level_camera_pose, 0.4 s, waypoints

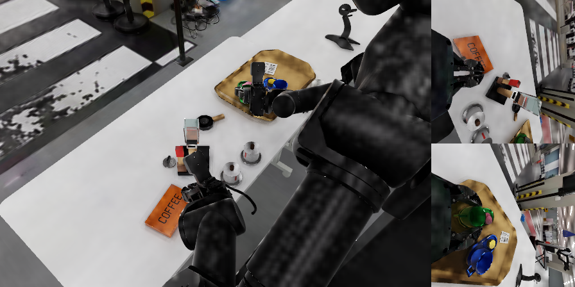R 138 865 967, -6 54 84, 100 4 4, 60. L -80 826 466, -39 73 55, 82 1 57, 7. Camera 918, 0 79 62, 100 0 0
R534716492494554584600504504060 L480707366461573555582501557007

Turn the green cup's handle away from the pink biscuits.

R534716492494553584600504505020 L494718366457574552577500564000
